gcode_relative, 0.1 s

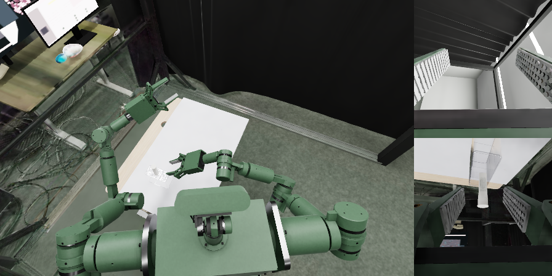R 401 173 205, 19 74 -64, -97 24 0, 54. L 625 116 531, 43 -86 27, 13 36 92, 84. Camera -113 14 1265, 54 -3 -84, -8 -100 -2

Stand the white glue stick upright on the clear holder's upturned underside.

T1 G91 G1 X-0.2 Y0.4 Z-0.7 A0.0 B0.0 C0.0 S54.9
T2 G91 G1 X0.0 Y0.0 Z0.0 A0.0 B0.0 C0.0 S85.0
